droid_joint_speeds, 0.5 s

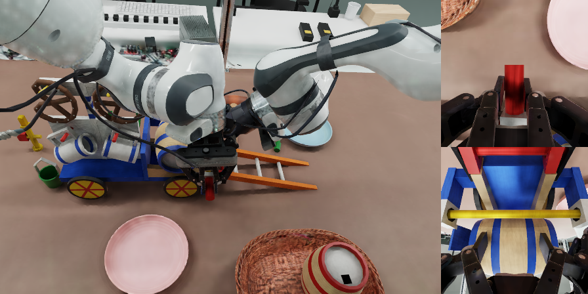R joints 47 32 8 -103 78 159 75, 418 123 163, 1 75 -67, -100 1 0, 74. L joints -14 13 -36 -129 -11 134 141, 292 111 134, -28 -11 -95, 1 99 -12, 22. Camera -107 182 745, 65 -14 -75, -9 -99 10

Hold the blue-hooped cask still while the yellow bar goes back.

[-0.02, -0.03, 0.01, -0.05, 0.03, -0.01, -0.04, 0.14, 0.00, -0.02, -0.01, -0.01, -0.01, -0.02, 0.01, 0.53]
